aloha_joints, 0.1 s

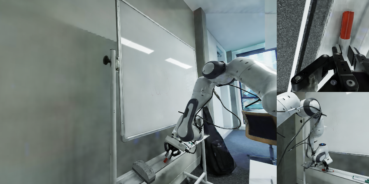R joints -32 45 19 -129 -8 195 62, 598 -92 28, 43 10 -90, 87 23 44, 19. Camera 118 689 439, 70 -71 8, -71 -70 -3
[-0.567, 0.785, 0.324, -2.245, -0.141, 3.396, 1.080, 0.22]

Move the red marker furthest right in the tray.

[-0.646, 0.685, 0.369, -2.320, -0.204, 3.345, 1.066, 0.00]
